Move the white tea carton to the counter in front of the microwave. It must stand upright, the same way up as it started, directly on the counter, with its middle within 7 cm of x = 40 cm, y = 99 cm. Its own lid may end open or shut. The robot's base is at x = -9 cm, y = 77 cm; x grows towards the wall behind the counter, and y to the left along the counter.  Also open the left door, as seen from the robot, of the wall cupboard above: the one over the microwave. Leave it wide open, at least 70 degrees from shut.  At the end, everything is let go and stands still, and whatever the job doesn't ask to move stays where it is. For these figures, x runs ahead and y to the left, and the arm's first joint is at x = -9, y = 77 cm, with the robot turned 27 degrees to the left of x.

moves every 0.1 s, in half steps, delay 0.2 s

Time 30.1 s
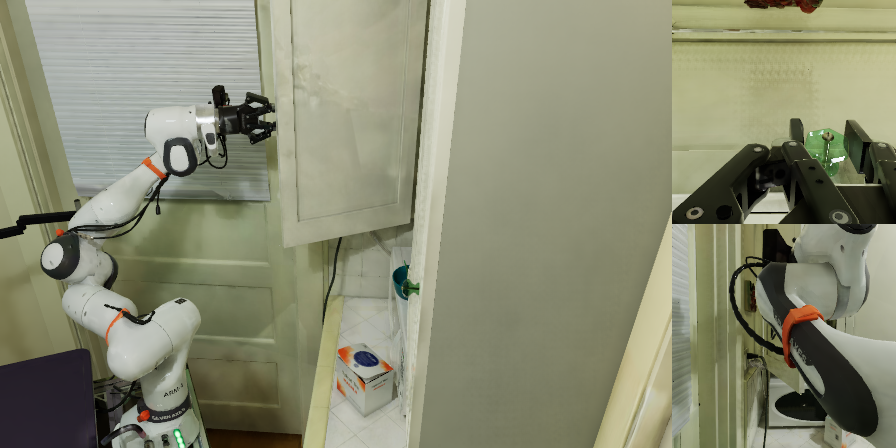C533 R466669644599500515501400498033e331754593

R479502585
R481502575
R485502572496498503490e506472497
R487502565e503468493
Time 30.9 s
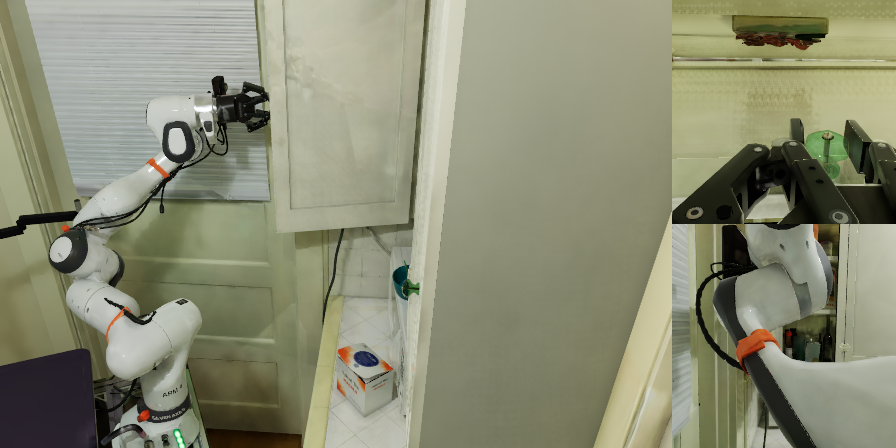C533 R463670661599498511499400499039e334753596

R489496508501494504508
R489494508500494502500
R489496506500494502500
R491498504
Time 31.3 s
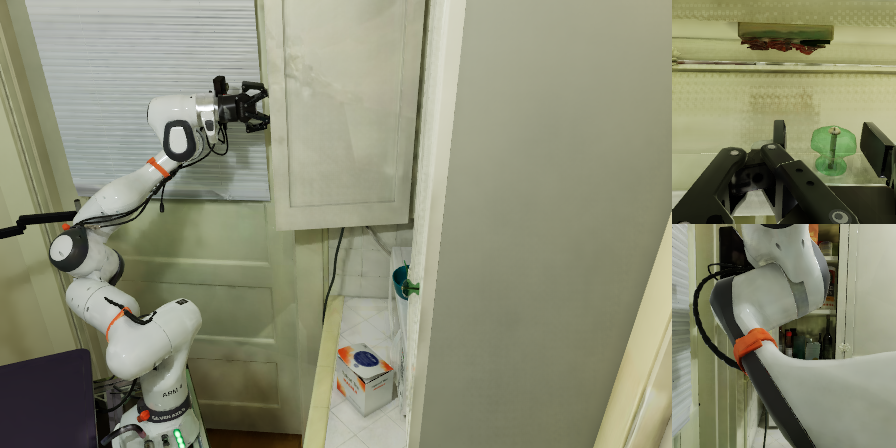C533 R463670662599499512500400500056e334752596

R492498501
R496500501
hold
hold
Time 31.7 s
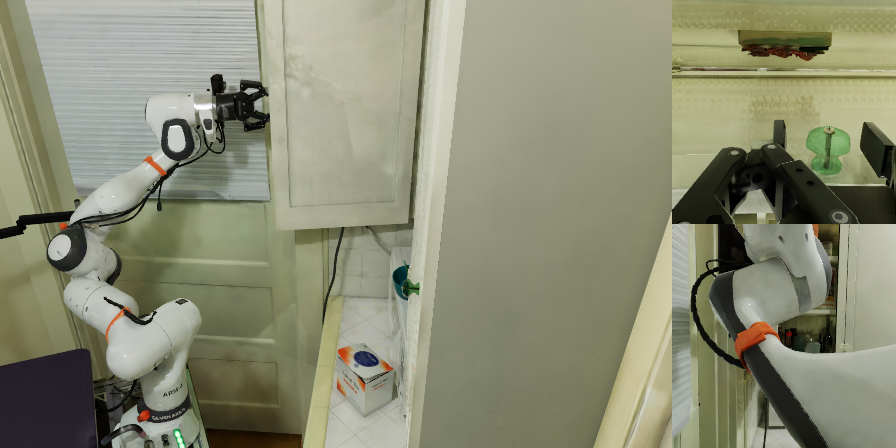C533 R461670663599501514501400499056e334751595

R474500492498500498513
R443500490498500498513
R445500490498500498510
R430496482500502500518
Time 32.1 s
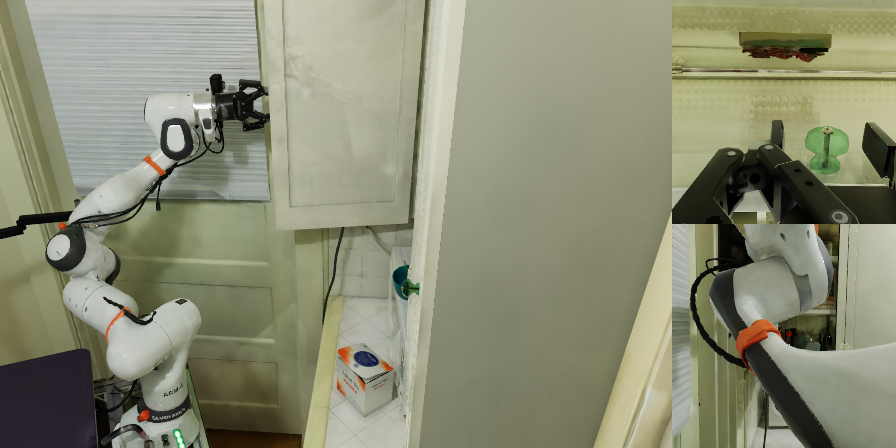C533 R459669663599501515501400500068e332750593

R429492476500504500517e465510462
R432490474502506498514e467508461
R431468476504506497505
R433448478
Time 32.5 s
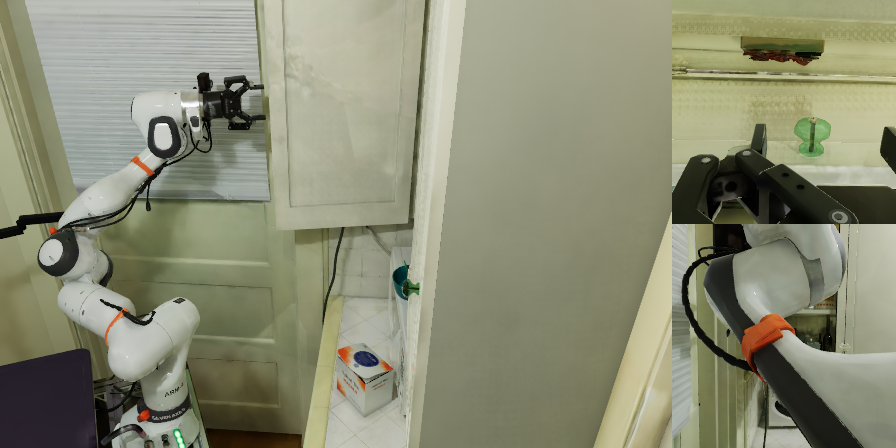C533 R450668662599501516500400502085e329750589

R454454482504504501500
R474466490e501482494
R491484497
R498496500
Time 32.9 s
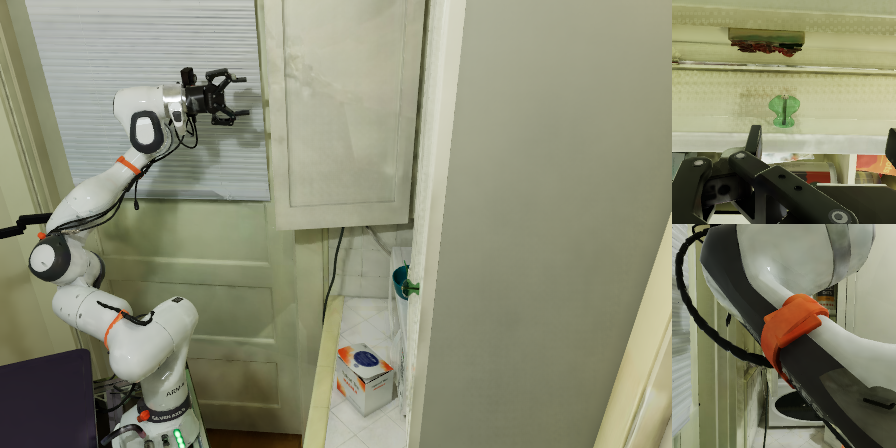C533 R442662659599500515499400501085e326749586

hold
R494502503
R494500503
R496500503
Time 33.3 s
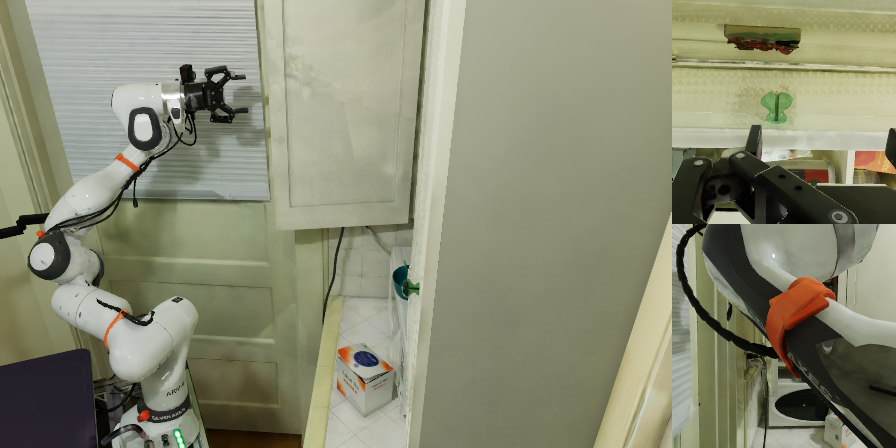C533 R442661659599500515500400501085e327747585

hold
hold
hold
hold
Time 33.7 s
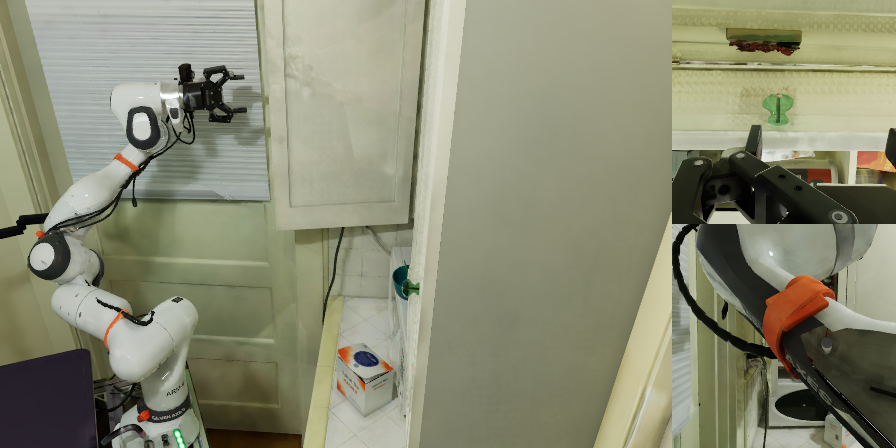C533 R442661660599501514501400500085e327747585

hold
hold
hold
hold
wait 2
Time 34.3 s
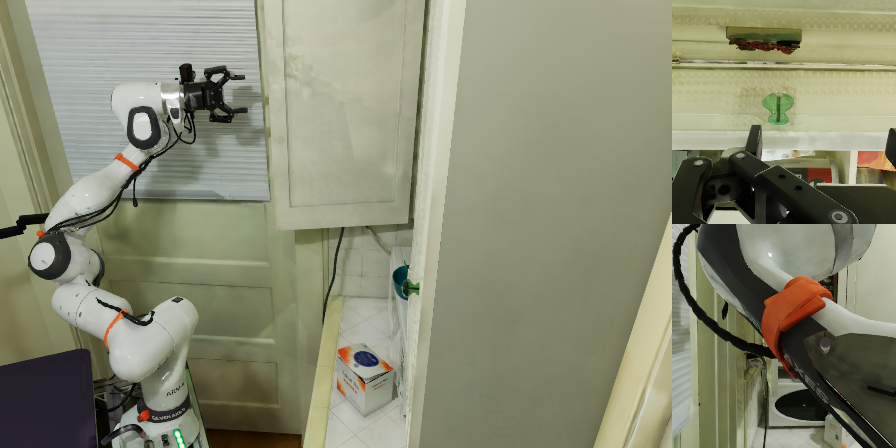C533 R442661660599501514501400500085e327747585

hold
hold
hold
hold
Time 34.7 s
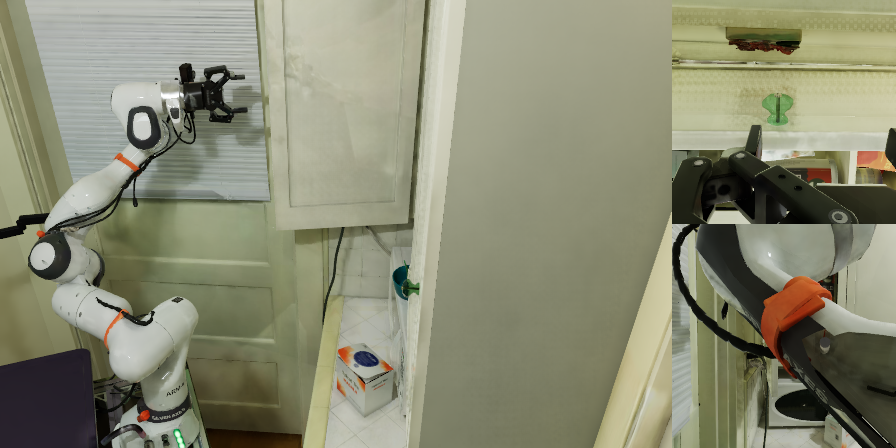C533 R442661660599501514501400500085e327747585

done
